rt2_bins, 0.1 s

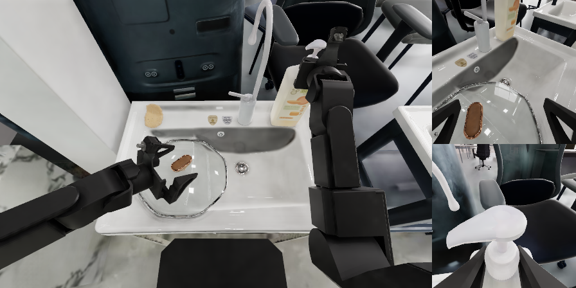R 672 -228 232, 96 -11 -26, -11 -99 1, 35. L 422 114 133, 56 -71 -43, -77 -64 6, 100. Base. Camera 217 26 568, 51 0 -86, 0 -100 0

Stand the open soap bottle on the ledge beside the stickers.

0 128 128 128 128 128 128 255 124 125 131 123 126 126 0 128 128 128
